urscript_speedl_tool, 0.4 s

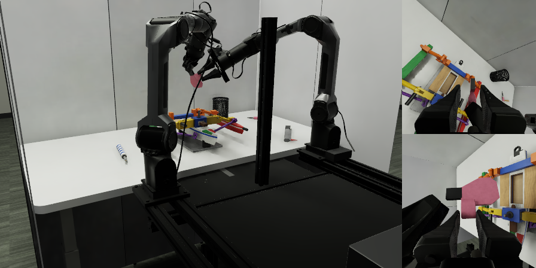R 5 181 1346, -86 51 -5, 48 84 27, 22. L -41 145 1339, -24 70 67, 46 -53 71, 27. Camera 453, 0 29 96, 100 1 0

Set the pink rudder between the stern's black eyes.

speedl(in_tool([0.000, 0.000, 0.000, 0.00, 0.00, 0.00]), a=5) # right
rq_move(255) # right
speedl(in_tool([-0.001, 0.003, 0.036, 0.01, 0.00, 0.02]), a=5) # left
rq_move(183) # left
